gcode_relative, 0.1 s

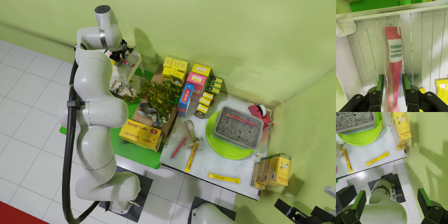R 149 -369 506, 25 -7 -97, -26 -96 0, 91. L 656 522 234, 0 0 -100, -98 17 0, 36. Camera 107 26 1134, 33 12 -93, 34 -94 0

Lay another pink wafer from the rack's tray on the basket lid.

T2 G91 G1 X-0.1 Y-0.1 Z0.3 A0.0 B0.0 C0.0 S36.2
